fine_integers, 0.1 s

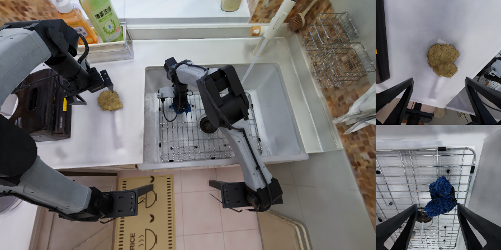R 428 -15 -119, -3 7 -100, 100 0 -3, 76. L 368 275 86, 0 -1 -100, 45 -89 1, 98. Camera 77 -12 583, 31 -5 -95, -7 -100 3
42818,-1473,-11885,-21715,-21687,-484,7617,36806,27488,8623,30495,7184,-72,9820

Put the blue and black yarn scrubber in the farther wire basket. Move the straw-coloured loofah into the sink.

43058,-574,-11896,-21471,-21842,-748,7580,36816,27552,8215,30564,7227,-147,9820
